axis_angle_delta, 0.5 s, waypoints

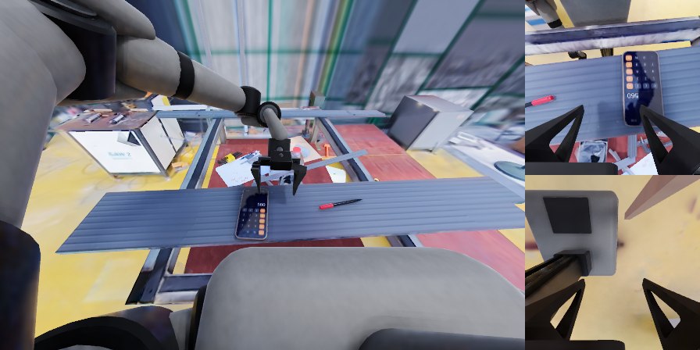R -5 -213 -315, 6 0 -100, 1 -100 0, 89. L 312 21 272, -56 3 -83, 7 100 -1, 89. Base. Camera 64 62 585, 70 -1 -72, 0 -100 1

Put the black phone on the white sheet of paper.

right position: 0.0 0.0 0.0
left position: -2.5 6.4 0.0; rotation: 0.50 -0.09 0.86 1.4
